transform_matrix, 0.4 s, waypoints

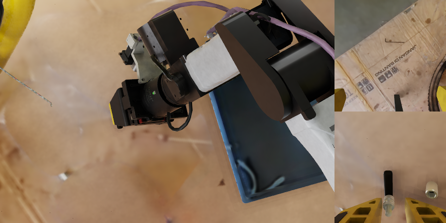R 313 -209 21, -8 37 -93, 20 -90 -38, 23. L 275 503 658, 45 -1 -89, 1 -100 2, 94. Camera -9 2 1289, 25 -21 -95, -2 -98 21
right matrix: 0.978 0.195 -0.076 0.313 0.210 -0.905 0.371 -0.209 0.003 -0.379 -0.926 0.021; gripper: 0.023
left matrix: 0.890 0.008 0.455 0.275 0.015 -1.000 -0.010 0.503 0.455 0.016 -0.890 0.658; gripper: 0.094

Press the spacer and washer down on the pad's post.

right matrix: 0.975 0.210 -0.078 0.314 0.224 -0.903 0.367 -0.207 0.007 -0.375 -0.927 0.021; gripper: 0.024
left matrix: 0.890 0.009 0.455 0.275 0.015 -1.000 -0.010 0.503 0.455 0.016 -0.890 0.658
